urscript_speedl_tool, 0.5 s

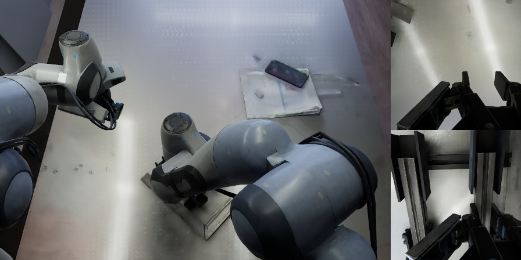R -45 1048 455, 0 100 0, -70 0 -72, 21. L -280 932 613, 1 100 0, -95 1 31, 40. Camera 1105, 0 85 52, 100 0 0

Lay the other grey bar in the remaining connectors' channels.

speedl(in_tool([0.000, 0.000, 0.000, 0.00, 0.00, 0.00]), a=5) # right
rq_move(255) # right
speedl(in_tool([0.000, 0.000, 0.000, 0.00, 0.00, 0.00]), a=5) # left
rq_move(140) # left
